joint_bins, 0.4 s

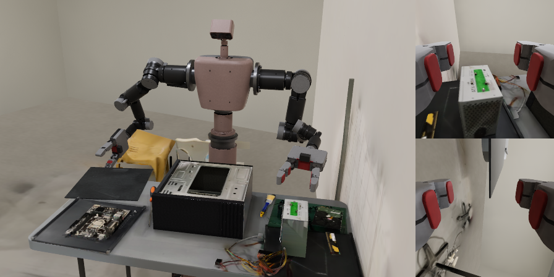R joints -129 41 21 -58 -99 96 83, 199 -644 4, 96 -9 -25, 25 -2 97, 106. L joints -89 -96 88 -116 -21 34 24, 677 416 241, 98 -17 -10, -17 -98 0, 106. Camera 2072 432 912, -91 -23 -34, -24 97 0

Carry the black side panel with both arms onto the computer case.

134 119 126 124 126 122 130 175 128 129 128 128 128 128 129 255
